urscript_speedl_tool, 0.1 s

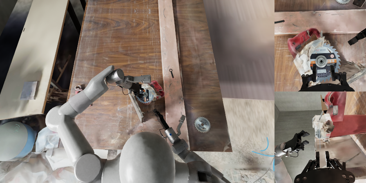R 118 1010 278, -52 0 86, 1 100 0, 14. L 27 945 388, 57 82 0, 3 -2 -100, 33. Camera 1187, 0 92 38, 100 0 0

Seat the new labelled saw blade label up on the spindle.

speedl(in_tool([0.000, 0.000, 0.000, 0.00, 0.00, 0.00]), a=5) # right
rq_move(204) # right
speedl(in_tool([0.001, 0.003, -0.022, 0.00, 0.00, 0.00]), a=5) # left
rq_move(134) # left
